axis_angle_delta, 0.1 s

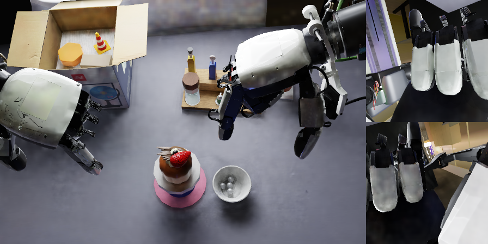R 373 -75 215, -83 24 -50, -28 -96 1, 84, tips 35 128 70, 40 16 77, 22 73 5, 37 71 -9, 48 71 -25. L 347 214 204, -71 6 -71, -7 -100 -1, 88, tips 39 -131 73, 40 -16 78, 22 -72 11, 34 -72 -3, 47 -70 -18. Camera 136 -7 712, 47 7 -88, 1 -100 -8

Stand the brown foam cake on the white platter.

right position: -0.4 -3.4 0.0; rotation: -0.19 0.02 -0.98 0.6; gripper: 8.8; thumb: 0.0 0.0 0.0; index: 0.0 0.1 0.0; little: 0.0 0.0 0.0
left position: 0.0 0.0 0.0; rotation: 0.36 0.90 0.26 0.1; gripper: 9.3; thumb: 0.0 0.0 0.0; ring: 0.0 0.0 0.0
